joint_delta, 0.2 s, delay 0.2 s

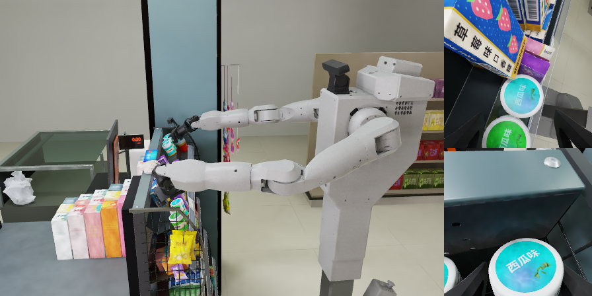R joints -59 -56 57 42 -65 -27 1, 812 -735 89, 77 -29 -57, -27 -96 12, 61. L joints 74 21 -67 -38 20 38 87, 788 87 118, -14 -64 -75, -87 -28 40, 65. Torso joints -63. Base. Camera 759 1518 846, -11 -93 -34, -99 12 0

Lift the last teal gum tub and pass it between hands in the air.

R503481502515498498546501 L500500500500500500500501 B500500500
